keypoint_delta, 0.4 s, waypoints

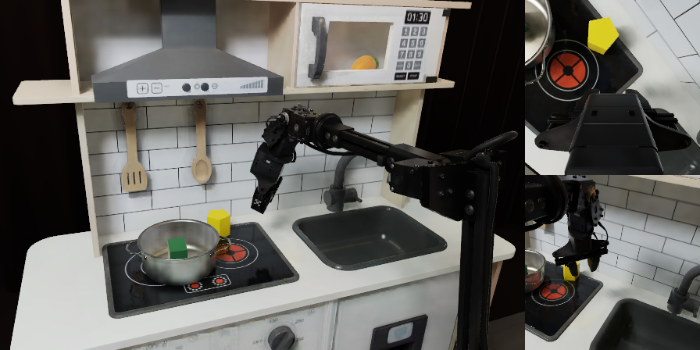R 14 310 658, -25 93 27, 34 -17 92, 26. Camera 394, 1 37 93, 100 -4 0

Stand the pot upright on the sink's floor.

R418498486465487455488515455
